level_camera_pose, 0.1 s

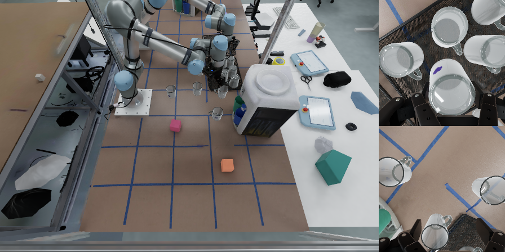R 149 833 774, -1 100 1, -66 -1 75, 87. L 250 888 1077, 2 100 -5, -47 -4 -88, 66. Camera 1004, -2 88 48, 100 2 0
R537708444499600501434499575087 L562722519502600495453496412066

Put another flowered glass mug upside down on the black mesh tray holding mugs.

R538710438500600500433500574087 L564727520500600501450500413026
